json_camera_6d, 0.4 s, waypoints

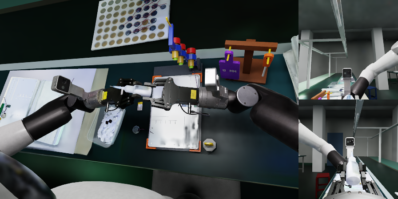R 0 -20 589, -100 -10 -1, 9 -95 30, 34. L -37 -25 584, 76 -13 -64, -9 95 -30, 28. Camera 773, -34 -31 -89
{"right": {"position": [0.000, -0.020, 0.589], "rotation": [0.034, -0.294, -0.955, 0.092, -0.951, 0.295], "gripper": 0.034}, "left": {"position": [-0.037, -0.025, 0.584], "rotation": [-0.644, -0.287, -0.709, -0.087, 0.948, -0.305], "gripper": 0.028}}

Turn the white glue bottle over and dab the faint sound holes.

{"right": {"position": [-0.002, -0.020, 0.588], "rotation": [0.035, -0.295, -0.955, 0.088, -0.951, 0.297], "gripper": 0.000}, "left": {"position": [-0.038, -0.025, 0.584], "rotation": [-0.644, -0.286, -0.710, -0.085, 0.949, -0.304], "gripper": 0.046}}
